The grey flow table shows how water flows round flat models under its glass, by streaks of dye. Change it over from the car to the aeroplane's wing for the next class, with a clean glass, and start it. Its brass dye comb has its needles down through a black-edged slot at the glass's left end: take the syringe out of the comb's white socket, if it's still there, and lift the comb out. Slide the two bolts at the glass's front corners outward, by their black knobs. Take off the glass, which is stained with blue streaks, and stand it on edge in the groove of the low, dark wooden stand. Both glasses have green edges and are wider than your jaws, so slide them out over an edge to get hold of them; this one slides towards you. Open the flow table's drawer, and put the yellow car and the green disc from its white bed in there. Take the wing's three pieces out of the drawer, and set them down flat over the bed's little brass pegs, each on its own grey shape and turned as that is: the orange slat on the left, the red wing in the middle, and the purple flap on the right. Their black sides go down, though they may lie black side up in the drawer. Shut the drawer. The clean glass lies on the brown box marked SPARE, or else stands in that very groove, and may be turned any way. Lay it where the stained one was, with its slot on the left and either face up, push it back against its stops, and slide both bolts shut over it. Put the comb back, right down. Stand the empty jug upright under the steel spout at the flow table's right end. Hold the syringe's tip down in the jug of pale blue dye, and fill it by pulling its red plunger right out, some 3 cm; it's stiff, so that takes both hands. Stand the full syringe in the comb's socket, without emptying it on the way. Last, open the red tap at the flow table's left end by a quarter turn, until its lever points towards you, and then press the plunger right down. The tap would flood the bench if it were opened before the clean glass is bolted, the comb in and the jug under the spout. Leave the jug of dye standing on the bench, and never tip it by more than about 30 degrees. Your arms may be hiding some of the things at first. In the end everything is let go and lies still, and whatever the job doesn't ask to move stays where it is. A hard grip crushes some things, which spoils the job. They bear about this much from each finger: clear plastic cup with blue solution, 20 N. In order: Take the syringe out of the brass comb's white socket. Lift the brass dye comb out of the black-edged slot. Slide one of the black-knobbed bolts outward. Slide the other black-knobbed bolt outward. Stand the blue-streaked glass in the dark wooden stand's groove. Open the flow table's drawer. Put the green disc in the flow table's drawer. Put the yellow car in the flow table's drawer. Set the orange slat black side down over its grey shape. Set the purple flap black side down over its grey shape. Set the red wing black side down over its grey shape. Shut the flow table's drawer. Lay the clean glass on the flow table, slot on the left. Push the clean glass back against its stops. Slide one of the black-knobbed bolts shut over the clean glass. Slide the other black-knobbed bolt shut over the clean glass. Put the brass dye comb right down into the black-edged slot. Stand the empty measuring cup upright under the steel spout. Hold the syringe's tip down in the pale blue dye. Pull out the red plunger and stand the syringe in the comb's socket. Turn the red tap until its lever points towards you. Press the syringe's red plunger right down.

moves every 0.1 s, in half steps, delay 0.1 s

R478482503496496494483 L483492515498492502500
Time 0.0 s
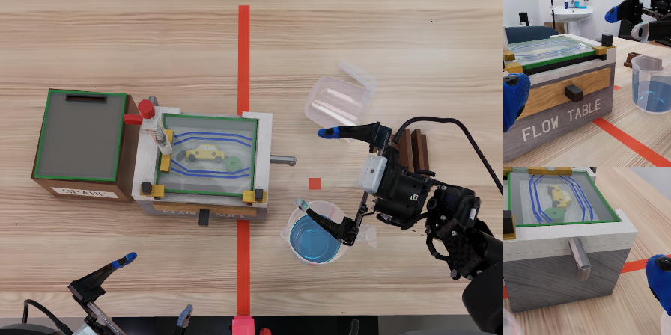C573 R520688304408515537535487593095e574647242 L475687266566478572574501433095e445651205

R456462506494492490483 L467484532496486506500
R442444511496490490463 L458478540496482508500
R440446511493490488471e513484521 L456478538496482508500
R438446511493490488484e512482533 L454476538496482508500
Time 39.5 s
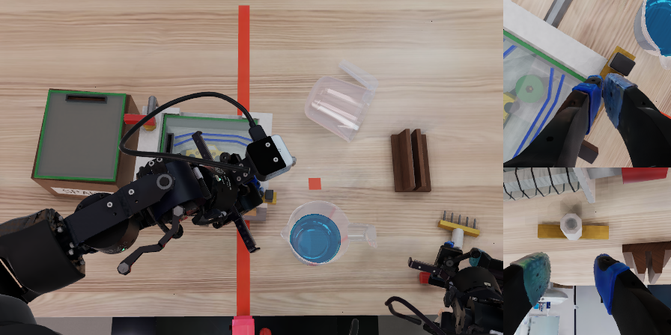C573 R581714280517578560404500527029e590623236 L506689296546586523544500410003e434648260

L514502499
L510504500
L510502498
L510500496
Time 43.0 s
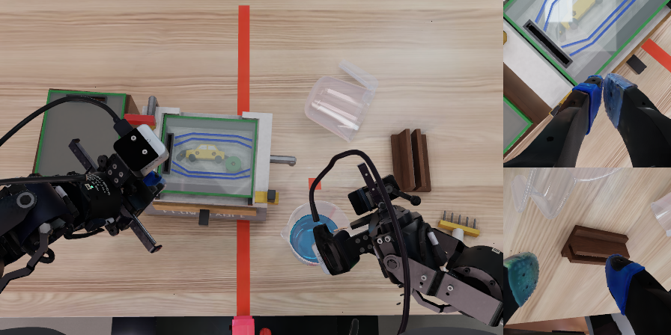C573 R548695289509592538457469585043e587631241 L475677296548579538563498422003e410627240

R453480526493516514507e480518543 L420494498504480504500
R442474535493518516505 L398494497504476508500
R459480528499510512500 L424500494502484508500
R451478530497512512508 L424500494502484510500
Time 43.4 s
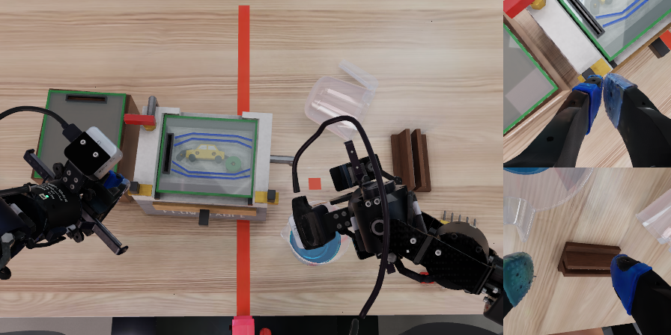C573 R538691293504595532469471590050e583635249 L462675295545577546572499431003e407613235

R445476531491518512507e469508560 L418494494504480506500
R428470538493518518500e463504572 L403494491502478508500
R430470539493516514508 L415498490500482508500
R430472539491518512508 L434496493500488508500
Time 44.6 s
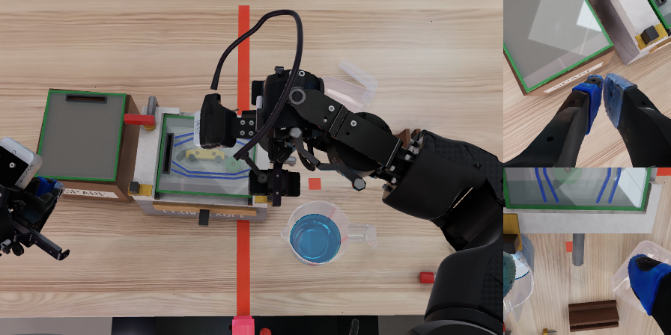C573 R508682307491599512503489599072e561635275 L444672293538573557584499445003e408594232

R426480538486516507500 L492500500
R445484525492510506500
R443494521490510508500
R443500523486514509500
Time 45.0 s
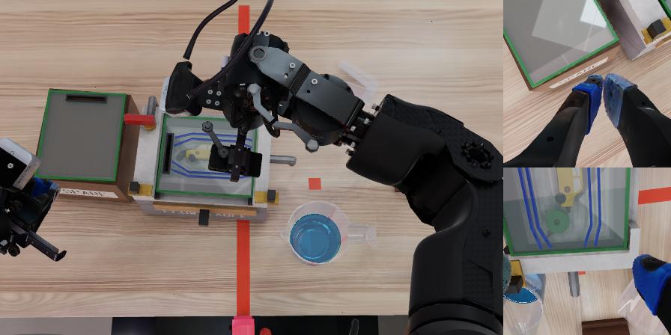C573 R497680312487599502515500599078e550630283 L442673293536574556584501445003e408594232

R441498525486514509500e437480519
R457494514492506506500e461480514
R471500513496506502500
R473506511494508502500
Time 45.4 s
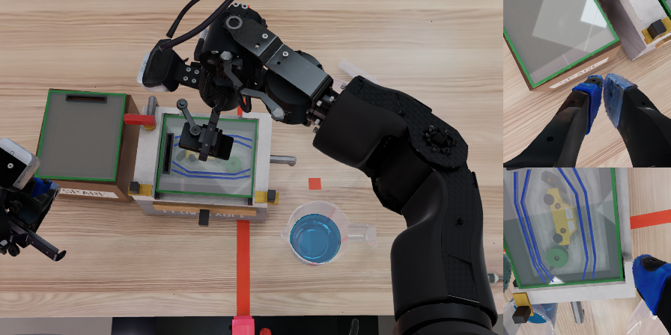C573 R489680316482598496524508597078e541628285 L442673293536574557584501445003e408594232

R478504507494504502500
R482506503
R486512505498502502500
R490510502
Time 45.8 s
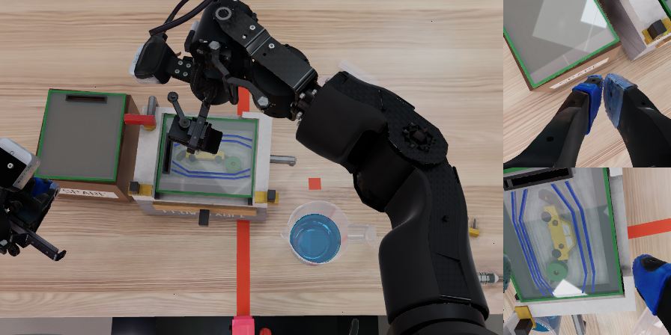C573 R486682317481598494526511596078e537627285 L442673293536574557583501445003e408594232

R496512500
R496516498
R498518496
R498518496
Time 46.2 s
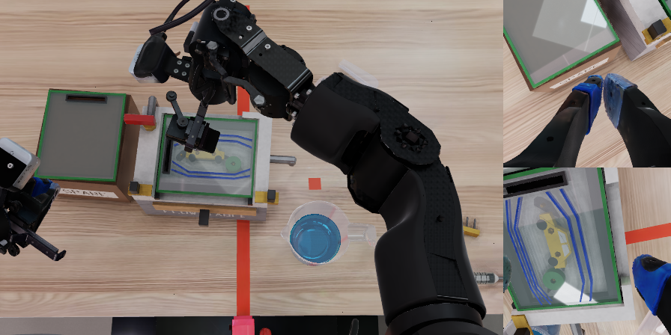C573 R485683318480598494527512595078e536628285 L442673293536574557584501445003e408594232

R498516496
R498510498
R498504498
R496502498
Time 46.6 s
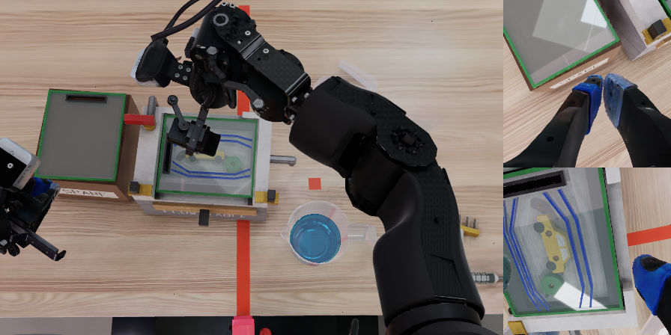C573 R485686318480598493527512595078e535629285 L442673293536574557584501445003e408594232

R496502498
R496502498
hold
hold
hold
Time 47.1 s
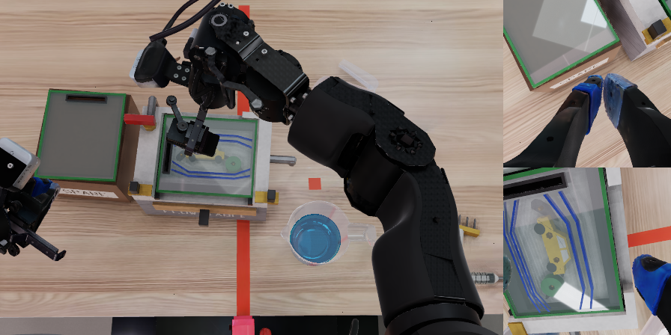C573 R485686318480598493527512596078e535629285 L442673293536574557584501445003e408594232

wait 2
R500518498
R500536498
R502546496
R500542496
R499524486
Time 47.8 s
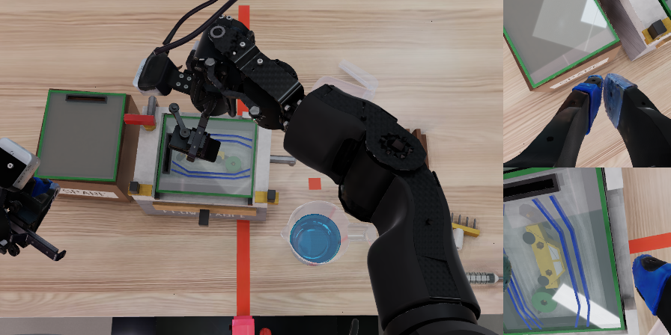C573 R485692318480598494527512596078e534631284 L442673293536574557584501445003e408594232

R499508478
R497500472e519526487
R505502472e521528485
R502504462
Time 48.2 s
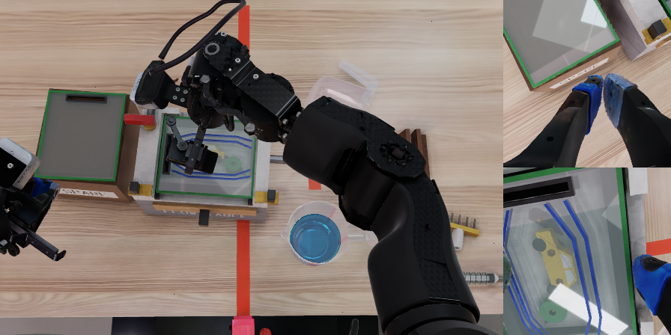C573 R484694315481598495525510596078e534633283 L442673293536574557584501445003e408594232

R500506462
R502506468
R505506476
R505506480
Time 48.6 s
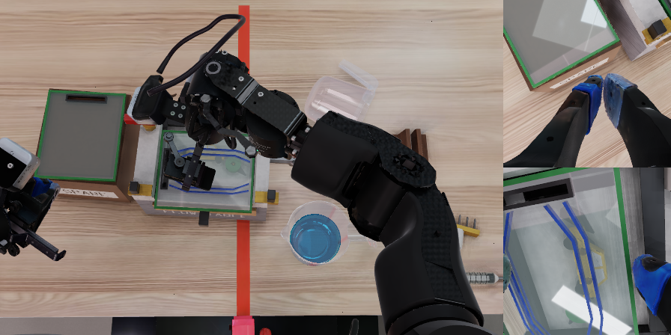C573 R483694309480598495526511596078e537637280 L442673293536574557584501445003e408594232

R505502484
R503502482
R503502482
R503502482
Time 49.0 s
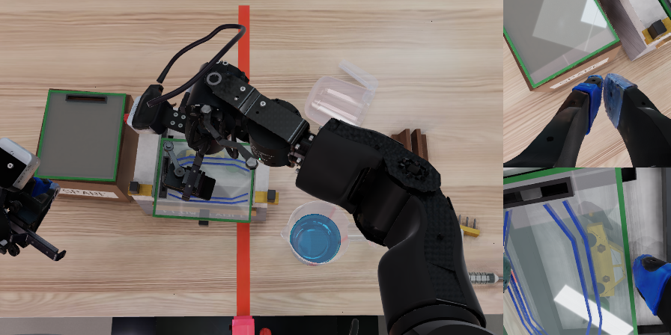C573 R483694306480598494526511596078e539638280 L442673293536574557584501445003e408594232

R505502488
R506502492
R504504492
R504504492
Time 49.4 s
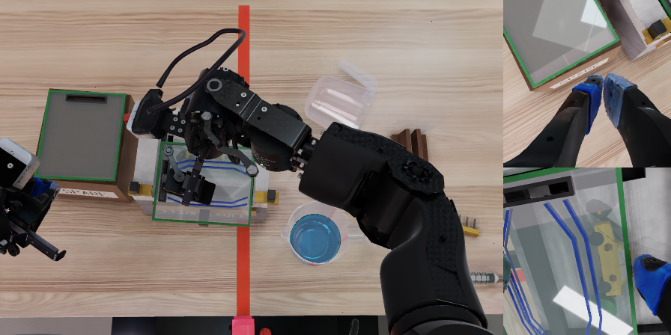C573 R483694305480598495526510596078e540638279 L442673293536574557584501445003e408594232

R504504494
R504504492
R504504494
R504504494
R504502494
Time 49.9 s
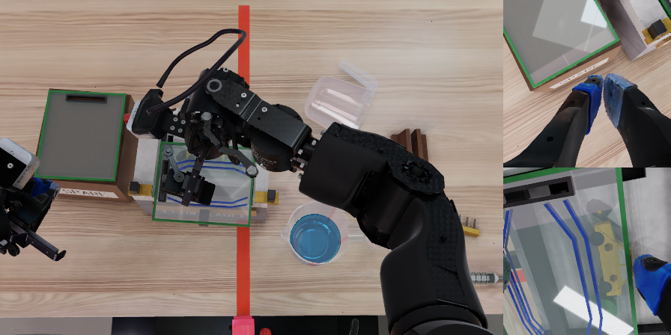C573 R483694305480598495526510596079e540638279 L442673293536574557584501445003e408594232

R504502494
R504504494
R504504496
R504504496
R502502494
R502502494
R502502496
R502502496
R502502494
R502500502
R502498510
R503490512
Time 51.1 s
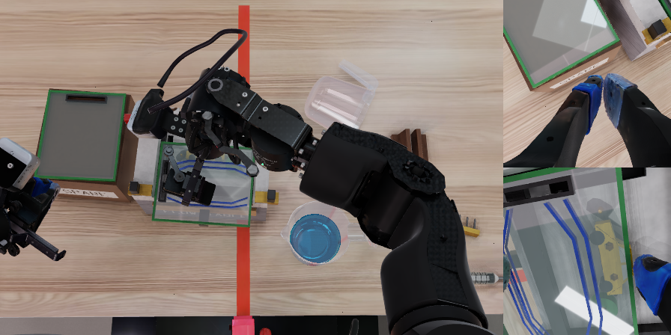C573 R483694305479598494527511596079e540638279 L442673293536574557584501445003e408594232

R503482516
R503472514
R497464518506500502500
R495462520510498506500
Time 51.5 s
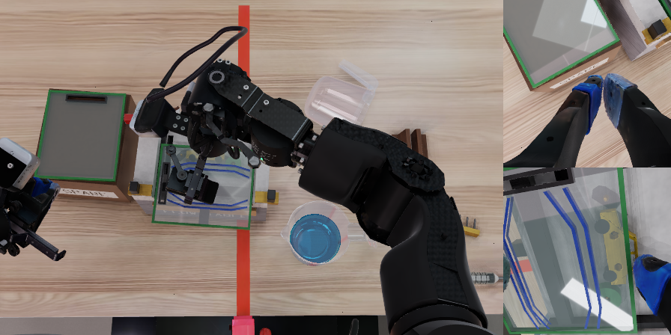C573 R485693304482598490526515595079e540637280 L442673293536574557584501445003e408594232

R495462520514498507500
R499470518520498507493
R501476518524496507492
R505480514530492509486e538494498
